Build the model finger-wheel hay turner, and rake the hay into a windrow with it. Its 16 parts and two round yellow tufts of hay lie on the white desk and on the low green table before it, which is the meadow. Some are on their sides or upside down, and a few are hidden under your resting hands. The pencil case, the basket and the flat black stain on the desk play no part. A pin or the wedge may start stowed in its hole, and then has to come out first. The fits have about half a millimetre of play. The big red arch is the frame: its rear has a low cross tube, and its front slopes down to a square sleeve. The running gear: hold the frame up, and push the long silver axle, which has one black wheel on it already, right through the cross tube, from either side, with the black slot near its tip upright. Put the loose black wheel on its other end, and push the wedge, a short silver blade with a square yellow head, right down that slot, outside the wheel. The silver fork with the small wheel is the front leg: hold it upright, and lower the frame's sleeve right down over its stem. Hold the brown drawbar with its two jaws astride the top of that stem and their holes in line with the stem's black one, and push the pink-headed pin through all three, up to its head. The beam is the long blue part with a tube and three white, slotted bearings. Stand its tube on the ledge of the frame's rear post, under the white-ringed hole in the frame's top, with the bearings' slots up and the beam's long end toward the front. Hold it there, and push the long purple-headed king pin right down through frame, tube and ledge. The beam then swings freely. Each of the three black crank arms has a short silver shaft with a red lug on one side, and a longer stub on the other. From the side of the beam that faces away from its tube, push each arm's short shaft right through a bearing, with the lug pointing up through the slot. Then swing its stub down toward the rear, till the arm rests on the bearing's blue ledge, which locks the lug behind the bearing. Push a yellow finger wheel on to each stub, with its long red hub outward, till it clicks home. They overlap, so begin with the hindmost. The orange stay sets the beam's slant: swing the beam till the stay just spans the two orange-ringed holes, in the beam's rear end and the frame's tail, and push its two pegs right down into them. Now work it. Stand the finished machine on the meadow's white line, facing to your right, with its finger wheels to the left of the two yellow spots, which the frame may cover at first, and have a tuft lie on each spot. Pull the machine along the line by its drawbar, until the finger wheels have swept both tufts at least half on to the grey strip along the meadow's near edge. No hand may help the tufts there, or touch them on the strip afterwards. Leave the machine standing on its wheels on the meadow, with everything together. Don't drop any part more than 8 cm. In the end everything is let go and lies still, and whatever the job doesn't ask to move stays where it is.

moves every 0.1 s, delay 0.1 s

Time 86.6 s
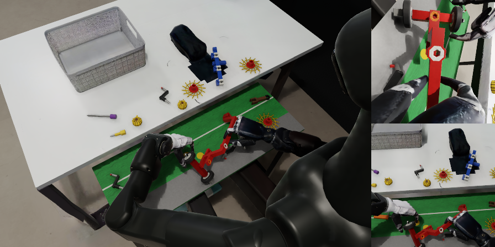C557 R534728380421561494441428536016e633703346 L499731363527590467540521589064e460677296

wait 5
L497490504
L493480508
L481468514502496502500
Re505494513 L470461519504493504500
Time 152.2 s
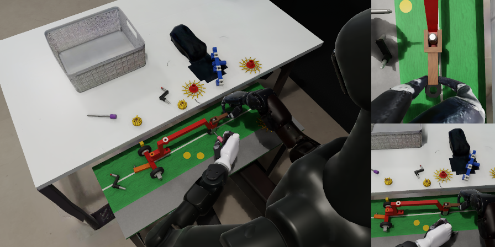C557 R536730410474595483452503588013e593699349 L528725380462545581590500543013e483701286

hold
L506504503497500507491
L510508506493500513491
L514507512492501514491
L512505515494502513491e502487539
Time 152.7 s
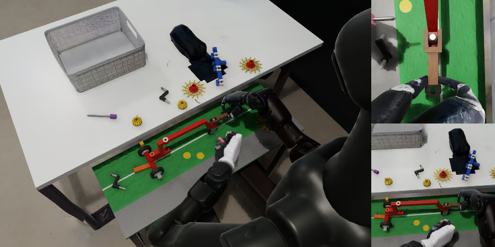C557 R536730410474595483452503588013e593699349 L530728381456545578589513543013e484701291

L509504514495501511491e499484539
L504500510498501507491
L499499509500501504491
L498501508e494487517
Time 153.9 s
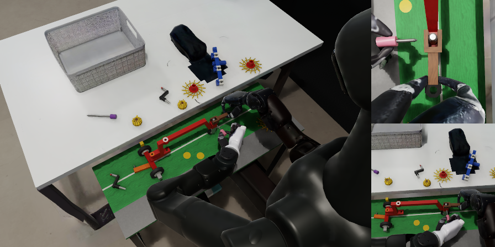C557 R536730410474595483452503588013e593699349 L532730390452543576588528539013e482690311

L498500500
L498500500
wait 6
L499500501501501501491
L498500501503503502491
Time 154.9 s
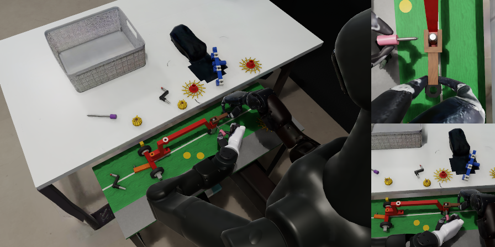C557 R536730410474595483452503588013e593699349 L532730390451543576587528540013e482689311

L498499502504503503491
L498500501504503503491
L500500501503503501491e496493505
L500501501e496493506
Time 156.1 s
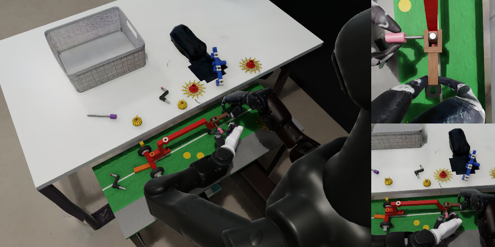C557 R536730410475595484452502588013e593699349 L530731392454538580588529537013e480687313

L499500502
hold
hold
hold
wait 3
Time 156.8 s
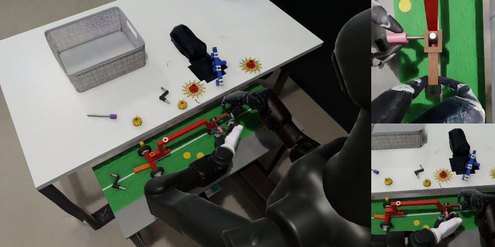C557 R536730410474595483452503588013e593699349 L530730393454537580588529537013e480686313

hold
L499499501498500499491
L497498502497500499491
L497498504
L497499504
L498499503
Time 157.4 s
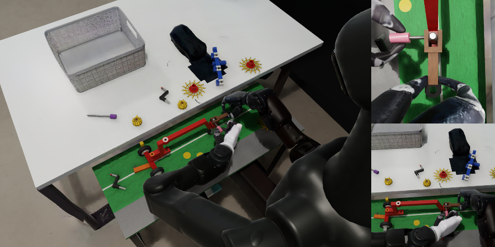C557 R536730410475595483452503588013e593699349 L529730394454540579589529536013e479686314

hold
hold
hold
L498499503
L496500505499500499491
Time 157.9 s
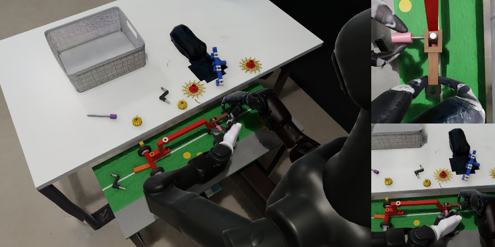C557 R536730410474595483452503588013e593699349 L529730395454540579589529536013e479685314

L496500505
L496501505
L496501505
L496501504
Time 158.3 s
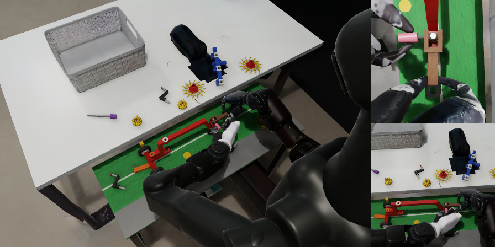C557 R536730410474595483452502588013e593699349 L527730397455541579589529536013e479684315

L498501502
hold
hold
hold
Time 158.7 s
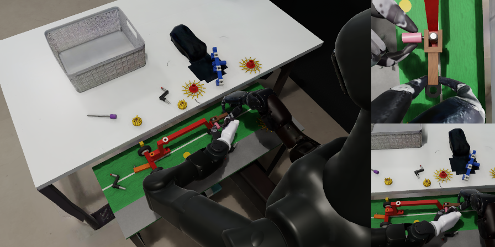C557 R536730410474595483452502588013e593699349 L527730398455541579589529536013e479684316

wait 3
L498500501
L497499503
L496499505
L495500506
L495500505
R498500498 L495500504
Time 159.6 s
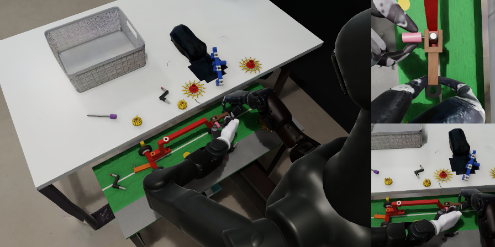C557 R537730411474595484453502588013e593699350 L527730399456542580590528535013e479684316

R498500497 L494500503
R498500497 L494500503
R498500497 L494499503
R498501497 L494500503
R498501497 L494500503
R498500497 L494500502
R498500498 L495500502
R498501498 L494499503
R498500498 L494499503
R498500498 L494499502
R498500498 L495499502
R498500498 L495499503
R499500499 L495499502
L495499502
L495499502
L496499502
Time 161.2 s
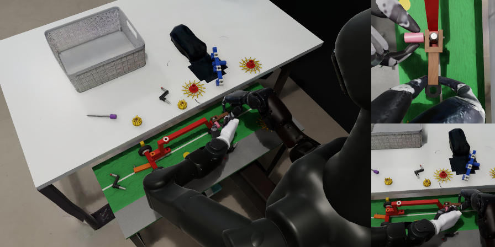C557 R537730410474595483453502588013e593699350 L527730399456542580589528535013e479684316

L497499502
L497499502
L497499502
L497499502
L498499502
L497499502
L498499502
L498499502
L497499502
L497499502
L498499502500499500520
L498499502500499500520
L498499502500499501512
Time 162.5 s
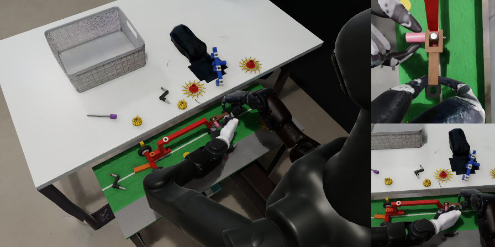C557 R536730410474595483452502588013e593699350 L526730399455542579589528536017e479683316

R502500502 L502499500500500500505
R502500502 L502499500
R502500502
R502500502
R502500502
R502500501
R501500501
hold
L505497495
L510495489
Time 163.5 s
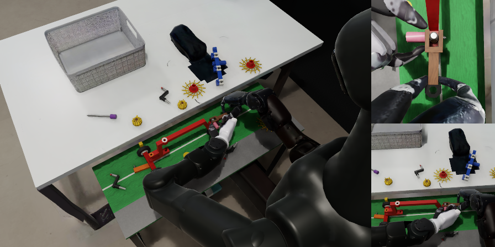C557 R536730410474595483451503587013e593699349 L525730399453541578588529537023e479683316

L513495486
L514497484
L506490484500498499500
L498482485500495498500
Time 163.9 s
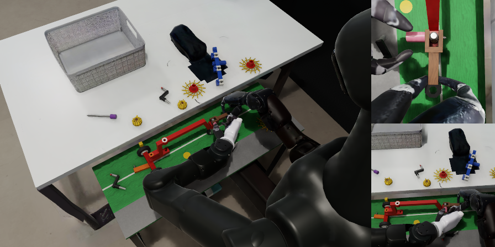C557 R536730409474595483451503587013e593699349 L529725396453540578588528539023e479683316

L480472487501489496506e483488495
L465465489502483495506e479485494
L451468495504481496508
L447473500505481495507
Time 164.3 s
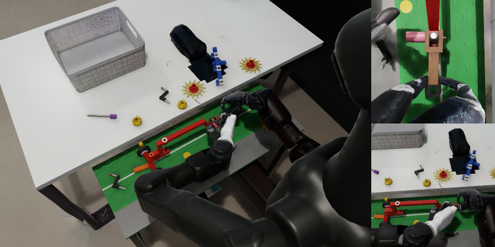C557 R536730409474595483451503587013e593699349 L519715391441542569580523555026e474680313

L441483502503480494509
L439487503503480494507
L439492504503480495508
L438497504502480495507
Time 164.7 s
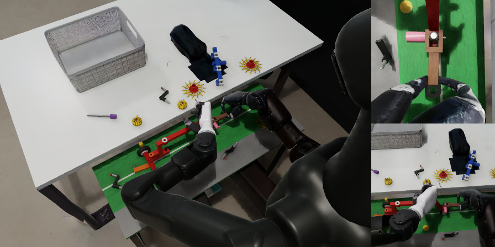C557 R536730409474595483451503587013e593699349 L496706393427543553563513576033e467677309

L438501505502481495507
L437502506502481495506
L438506507502482495500
L438507508503483496500
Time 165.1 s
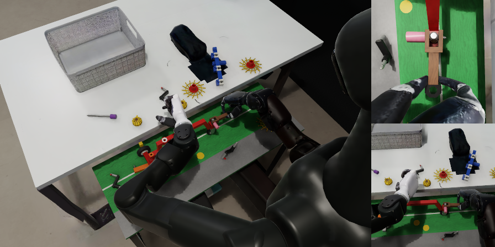C557 R536730409474595483451503587013e593699349 L471705396418547533541506591037e465676306

R503500502 L439511507503483496500
R506500504 L440514507502484496500e509507505
R508500505 L448517506501487496500e512509508
R510501506 L457520505501489496500
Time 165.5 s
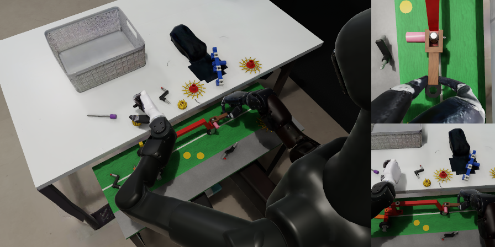C557 R536730410474595483452503588013e593699350 L446708400415551516519500598037e466676307

R510501506 L467522502500493498500
R510501506 L475519502500497499500
R507501504 L488510502
R504501502 L497503501
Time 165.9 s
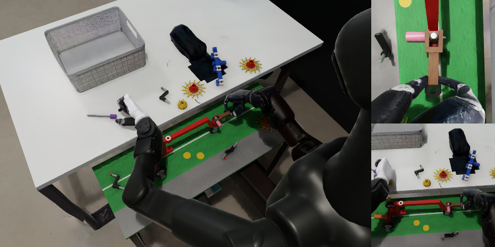C557 R539730412474595483452503588013e595699351 L433716400416553508510501600037e469678310

L503500502
L503500502
L503501502
L502501502
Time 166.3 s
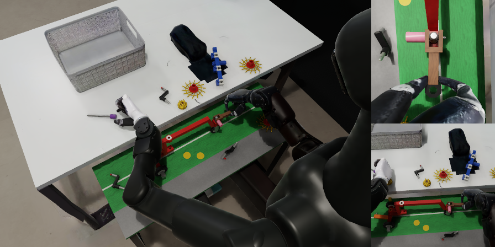C557 R539730412474595483452503588013e595699351 L432716400416553508509501600037e469678310

L502501501
hold
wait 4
R500500500500500500519
R500500500500500500519
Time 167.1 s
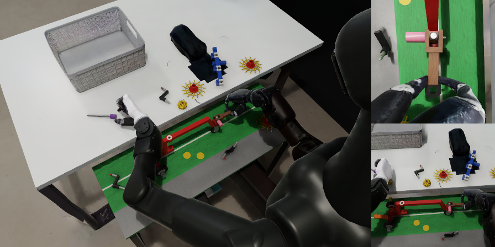C557 R540730412474595483452503588013e595700351 L433716400416553509510500599037e469678311

R500500500500500500511
R500500500501500500505
hold
hold
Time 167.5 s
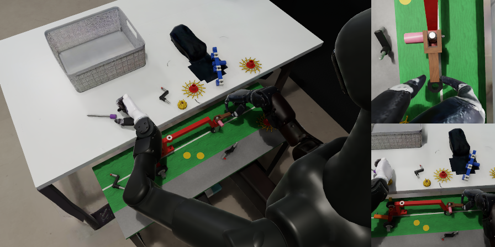C557 R540731412474595483452503588022e596700351 L433716400416553509510500599037e469678311

hold
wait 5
R503488502
R506476504
R506464512507493497500
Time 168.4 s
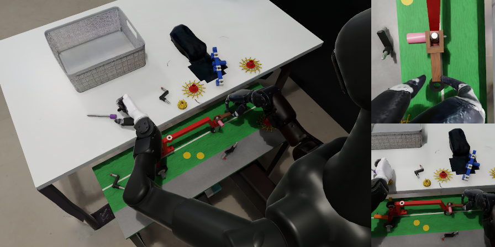C557 R541729411475595482452504587022e596699352 L433716400416553509510500599038e469678311

R505456520515485494500
R502460524519480492507
R501467525521480491507
R499474525521480491510
